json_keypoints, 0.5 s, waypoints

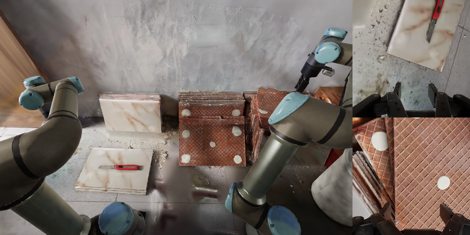R 615 -568 326, -5 5 -100, -86 51 7, 84. L 371 691 218, -28 -9 -96, -91 -29 29, 49. Camera -128 58 930, 67 4 -74, 4 -100 -3
{"right": {"points": [621.0, -574.6, 445.6, 659.4, -594.5, 322.3, 570.6, -541.6, 329.6]}, "left": {"points": [404.4, 702.3, 332.3, 339.5, 681.1, 227.7, 402.6, 701.6, 207.4]}}

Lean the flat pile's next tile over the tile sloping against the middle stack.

{"right": {"points": [620.1, -591.1, 397.6, 659.0, -610.3, 274.3, 569.2, -559.1, 281.6]}, "left": {"points": [404.2, 702.3, 332.4, 339.5, 681.0, 227.7, 402.6, 701.5, 207.5]}}
